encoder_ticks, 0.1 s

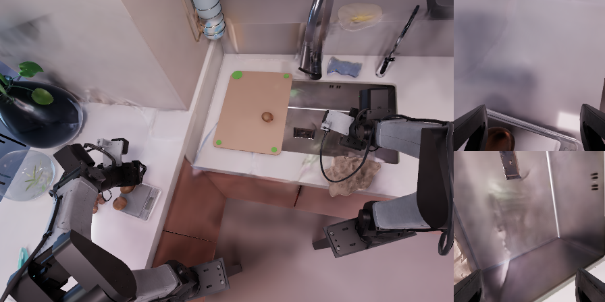R joints -18 85 30 -4 -1 -71, 293 -343 355, 48 -14 -87, 68 -56 47, 66. L joints 22 90 58 -33 18 34, 350 337 446, 49 -13 -86, -26 -96 -1, 68. Camera 3 -1 1080, 43 6 -90, -25 -95 -19
1846,3020,2385,1999,2041,1242,66,2302,3067,2709,1668,2251,2430,68

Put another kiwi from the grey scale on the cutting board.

1846,3020,2385,1999,2041,1242,66,2376,3030,2712,1625,2288,2492,68
